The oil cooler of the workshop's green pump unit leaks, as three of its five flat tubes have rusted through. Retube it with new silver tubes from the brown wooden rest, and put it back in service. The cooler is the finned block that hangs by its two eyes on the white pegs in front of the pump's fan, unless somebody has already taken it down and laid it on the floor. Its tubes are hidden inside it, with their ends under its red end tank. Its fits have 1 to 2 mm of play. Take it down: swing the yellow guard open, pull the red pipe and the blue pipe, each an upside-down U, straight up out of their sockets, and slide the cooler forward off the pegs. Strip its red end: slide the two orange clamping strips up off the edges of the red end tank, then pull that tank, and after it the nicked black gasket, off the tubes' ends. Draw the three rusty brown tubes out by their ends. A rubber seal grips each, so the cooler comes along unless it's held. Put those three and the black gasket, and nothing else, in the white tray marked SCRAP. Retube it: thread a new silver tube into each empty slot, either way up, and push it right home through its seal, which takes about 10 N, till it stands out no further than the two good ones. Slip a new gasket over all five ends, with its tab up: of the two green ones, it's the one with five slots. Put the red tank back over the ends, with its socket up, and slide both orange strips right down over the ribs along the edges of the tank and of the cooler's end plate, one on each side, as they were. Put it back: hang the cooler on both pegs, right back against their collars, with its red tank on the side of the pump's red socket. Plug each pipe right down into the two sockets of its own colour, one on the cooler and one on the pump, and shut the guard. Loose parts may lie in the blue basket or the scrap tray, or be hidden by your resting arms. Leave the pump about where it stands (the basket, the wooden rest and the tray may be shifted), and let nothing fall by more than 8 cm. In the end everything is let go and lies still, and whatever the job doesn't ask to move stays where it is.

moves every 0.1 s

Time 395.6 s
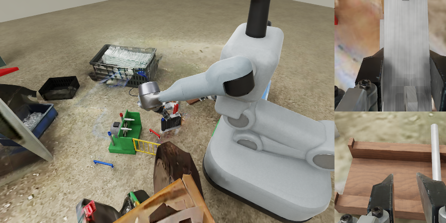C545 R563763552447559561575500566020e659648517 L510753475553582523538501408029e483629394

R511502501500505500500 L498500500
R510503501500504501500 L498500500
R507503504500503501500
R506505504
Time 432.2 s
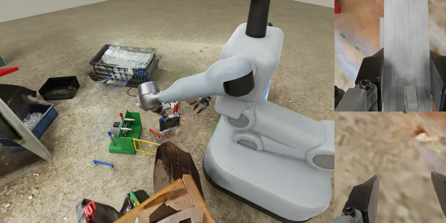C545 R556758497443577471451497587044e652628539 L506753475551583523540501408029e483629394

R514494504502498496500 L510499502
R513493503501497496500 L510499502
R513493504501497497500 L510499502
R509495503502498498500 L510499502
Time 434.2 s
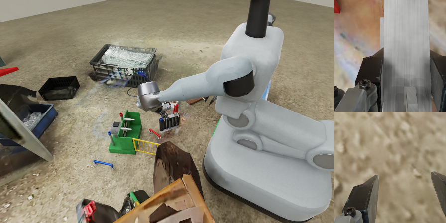C545 R579746509467592478440498580044e653602546 L506753475551583523540501408029e483629394

R511496504502499497500 L510499502
R512495504502498497500 L510499502
R514495504502497496500 L510499502
R514495504502497496500 L510499502
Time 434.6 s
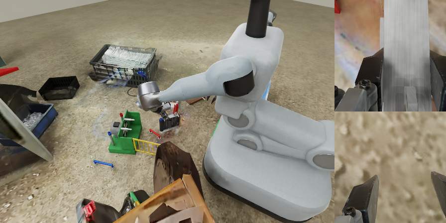C545 R584744511472594480438498578044e653597547 L506753475551583523540501408029e483629394

R513494504502498497500 L510499502
R513494505502498497500 L510499502
R514494505502497496500 L510499502
R511496504501498497500 L510499502
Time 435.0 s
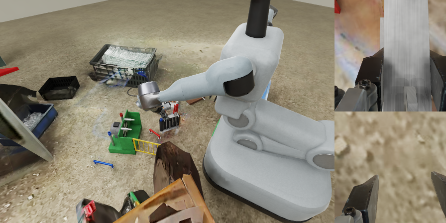C545 R589742513476595482436499577044e652593547 L506753475551583523540501408029e483629394

R510496504501498498500 L510499502
R512496504502497498500 L510499502
R515496504502497497500 L510499502
R515496504502497497500 L510499502
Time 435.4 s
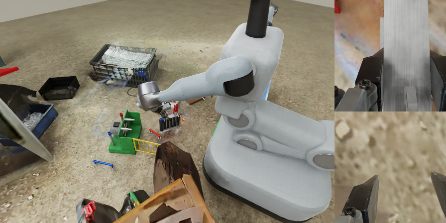C545 R593740516479596484433499575044e652589548 L506753475551583523540501408029e483629394

R515496505502497497500 L510499502
R515496505502497497500 L510499502
R515496505502496497500 L510499502
R512497503502497497500 L510499502
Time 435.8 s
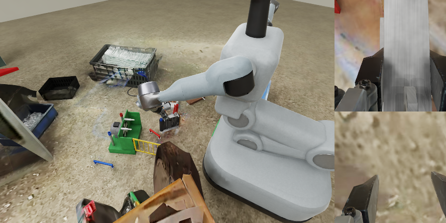C545 R598738518484598486430498571044e651585548 L506753475551583523540501408029e483629394

R512498503501497498500 L510499502
R513498504501497498500 L510499502
R516498506502497497500 L510499502
R516498506502496497500 L510499502
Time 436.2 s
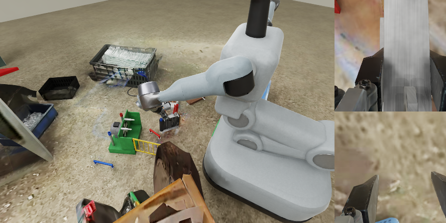C545 R603737521487598488427499569044e651582548 L506753475551583523540501408029e483629394

R516498505502496498500 L510499502
R515498505502496498500 L510499502
R514498504502496498500 L510499502
R514498504502496498500 L510499502
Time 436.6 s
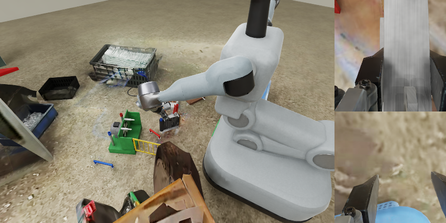C545 R609736523491599491423498564044e650578547 L506753475551583523540501408029e483629394

R515499504502496498500 L510499502
R515499505502496498500e503495498 L510499502
R516499505501496498500e503495498 L510499502
R514499506501496499500 L510499502
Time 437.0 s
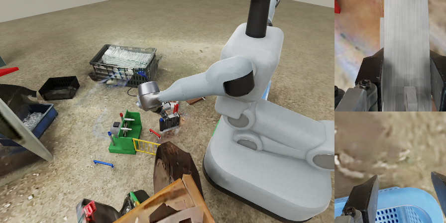C545 R614736525493600493420499560044e650576547 L506753475551583523540501408029e483629394

R514500508502496499500 L510499502
R514500507502496498500 L510499502
R515500506502496498500 L510499502
R516500507502495498500 L510499502
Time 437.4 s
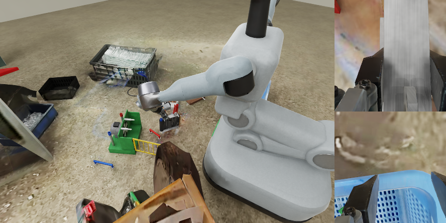C545 R619736528495600496416499554044e649574547 L506753475551583523540501408029e483629394

R517501507502495499500 L510499502
R516501507502496499500 L510499502
R517501506502496498500 L510499502
R516500507502495498500 L510499502
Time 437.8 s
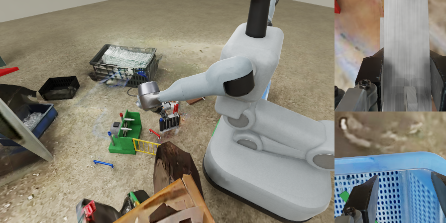C545 R625736530497600498412498548044e649573547 L506753475551583523540501408029e483629394

R516500507502495499500 L510499502
R516501507502496499500 L510499502
R517501506502496498500 L510499502
R516500506502495498500 L510499502
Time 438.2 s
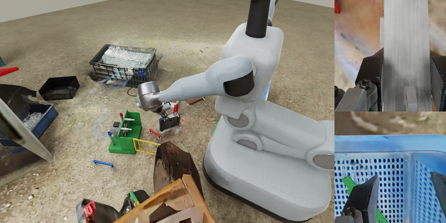C545 R630736533498600501409498542044e648572547 L506753475551583523540501408029e483629394

R516500507502495498500 L510499502
R517501508502496498500 L510499502
R517501508502496499500 L510499502
R516500507502495499500 L510499502
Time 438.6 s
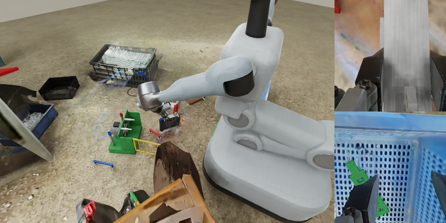C545 R635736535499600503407498537044e647571547 L506753475551583523540501408029e483629394

R516500506502495498500 L510499502
R516500507502496498500 L510499502
R517501508502496498500 L510499502
R517501508502495498500 L510499502
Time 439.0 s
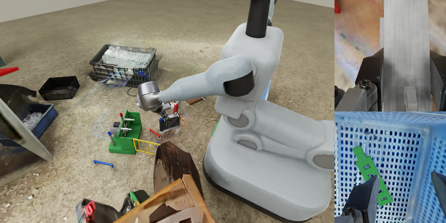C545 R640736537501600506405499531044e647571547 L506753475551583523540501408029e483629394

R517500507502495499500 L510499502
R516500506502496499500 L510499502
R516500507502496498500 L510500502
R511500505501497499500 L510499502
